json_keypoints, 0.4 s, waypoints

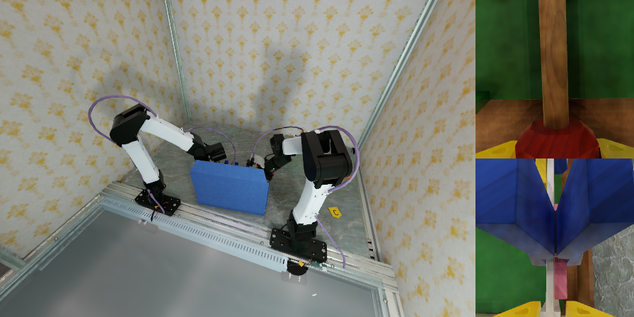R 216 -81 88, -8 63 -77, 99 13 0, 13. L 149 107 33, 7 -15 -99, -99 -12 -5, 34. Camera -395 -209 710, 73 25 -64, 32 -95 0
{"right": {"points": [225.6, -157.1, 180.1, 199.8, -83.0, 87.8, 232.1, -79.0, 87.8]}, "left": {"points": [140.5, 124.9, 151.5, 122.3, 103.9, 31.8, 175.4, 110.2, 34.6]}}

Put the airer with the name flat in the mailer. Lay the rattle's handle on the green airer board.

{"right": {"points": [225.8, -156.9, 180.3, 192.7, -84.4, 87.4, 240.1, -78.5, 87.4]}, "left": {"points": [139.2, 126.4, 149.6, 115.3, 105.7, 29.5, 179.2, 113.2, 32.7]}}
